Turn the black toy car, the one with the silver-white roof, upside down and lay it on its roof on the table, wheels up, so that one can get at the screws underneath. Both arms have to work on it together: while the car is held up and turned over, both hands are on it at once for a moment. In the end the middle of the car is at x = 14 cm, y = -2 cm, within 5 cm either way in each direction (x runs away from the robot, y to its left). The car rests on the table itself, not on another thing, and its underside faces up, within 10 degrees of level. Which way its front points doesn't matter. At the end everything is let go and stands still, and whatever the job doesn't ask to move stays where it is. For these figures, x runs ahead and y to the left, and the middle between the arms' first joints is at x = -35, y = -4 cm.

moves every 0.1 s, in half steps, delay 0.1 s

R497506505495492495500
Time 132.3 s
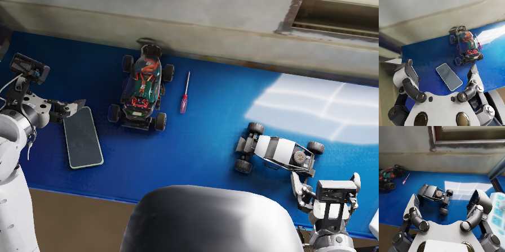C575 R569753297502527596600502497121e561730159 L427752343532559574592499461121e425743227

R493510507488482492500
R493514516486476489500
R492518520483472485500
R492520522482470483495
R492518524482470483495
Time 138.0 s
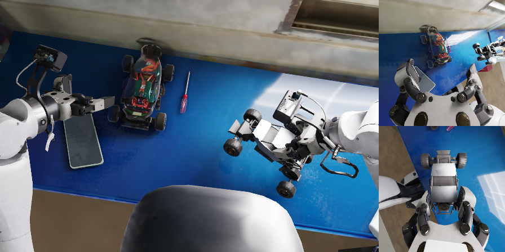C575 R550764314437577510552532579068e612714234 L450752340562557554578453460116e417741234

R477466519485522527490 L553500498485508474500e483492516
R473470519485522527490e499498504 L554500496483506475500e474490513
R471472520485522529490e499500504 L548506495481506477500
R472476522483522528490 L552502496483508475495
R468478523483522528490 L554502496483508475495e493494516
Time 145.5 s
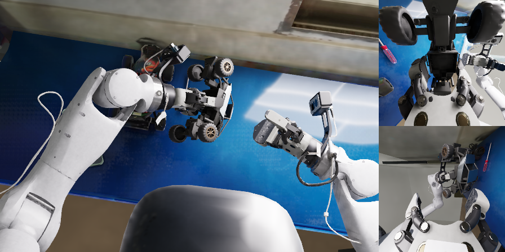C575 R537750324416495554495600503113e600733215 L513770338578562511562425479067e421729267

R529502484496500491500 L499520506513506536490
R528502484496500491500 L499518506513506534490
R526502487497502493500 L501518504513506534490
R522504490497502493500 L505520503511506535490
R521504492497500493500 L505520503511506535490e532486520
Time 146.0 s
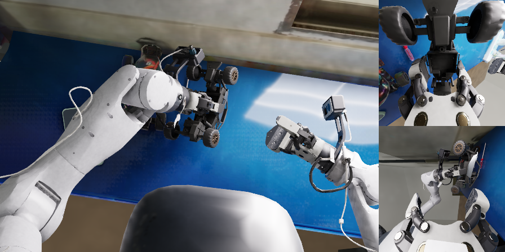C575 R542748320416500554501600501113e605730211 L511778339553583515583453469067e424724273

R517504495497500493500 L501520504513506534490e534486520
R513506493496500491500 L503522504510506533490
R511508496497500493500 L501522504511506535490
R510508498497500493500 L501522504511504535490
R508508498497502494500 L503522504510504531490
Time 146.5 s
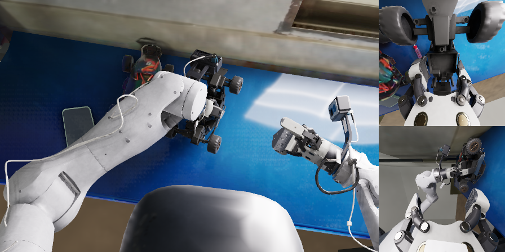C575 R544747319416505553506600500113e608727210 L510785340525594522591485462067e433721278

R506506501 L503520504509504523490
R506510501 L501512504505502513490
R506510501 L500510502
R506510501 L501510504
R504508501 L501512504
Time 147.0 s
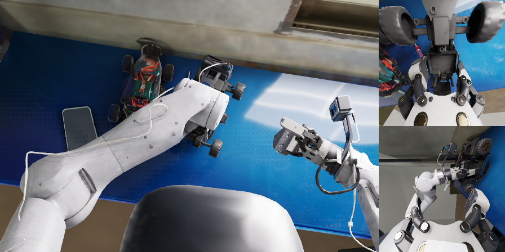C575 R545747318416506554507600499113e608727209 L510790340511596526592501460067e440718280

R502506500 L500508502e497494507
L500508502e497492507
L494512503
L493510503
L492512502
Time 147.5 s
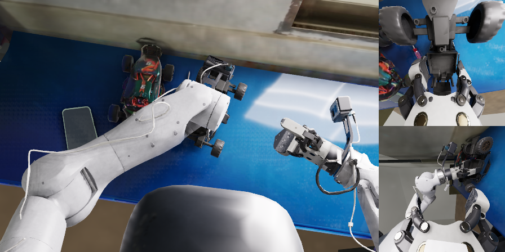C575 R545747318416507554507600499113e608726209 L511791340512596527591500459067e440718281

L492514500
L489514498
L489514498
L489514498
L489512498
L489512498
L489514498
L489512498
L489512498
L489512496498498500530
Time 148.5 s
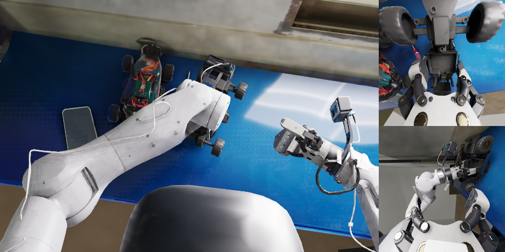C575 R545748318416507554507600499113e608726209 L512791341512595527591500459067e440718281

L489512496498498500530
L488490492498500502524
L490460492500500500506
L489428488
L484410483
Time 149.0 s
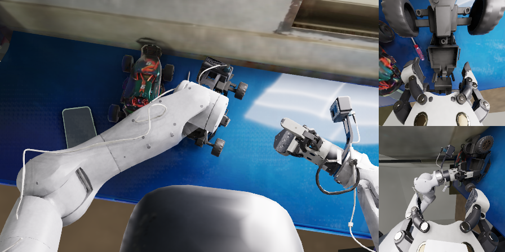C575 R545748318416507554507600499113e608726209 L510787338511596526591500460095e437717281

L481402485509500496500
L477402486517500493500
L480430490517502493500e438476506
L485456495517502493500e449482502
L489480498511500496500
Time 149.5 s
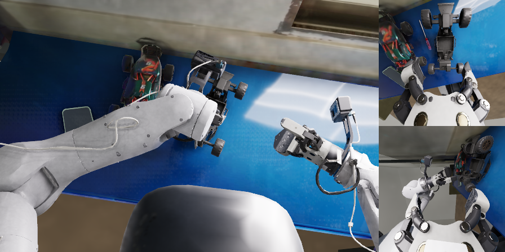C575 R545748318416507554507600499113e608726209 L505767334516592536591500460095e424712284

L496494499
hold
hold
hold
hold
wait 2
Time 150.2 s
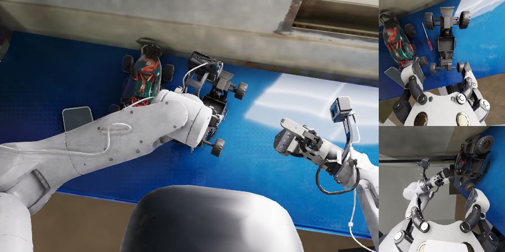C575 R545748318416507554507600499113e608726209 L504765334517591539591500460095e421711283

hold
hold
hold
hold
hold
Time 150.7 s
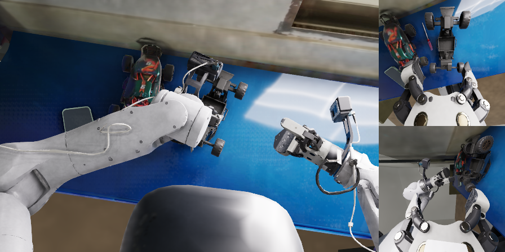C575 R545748318416507554507600499113e608726209 L504765334517591539591500460095e421711283

hold
hold
hold
hold
hold
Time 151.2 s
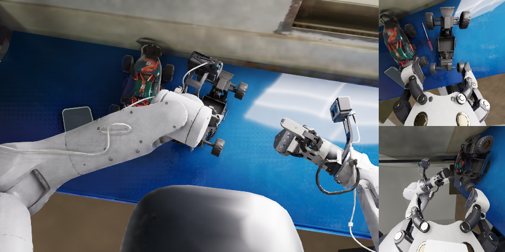C575 R545748318416507554507600499113e608726209 L504765334517591539592500460095e421711283

done
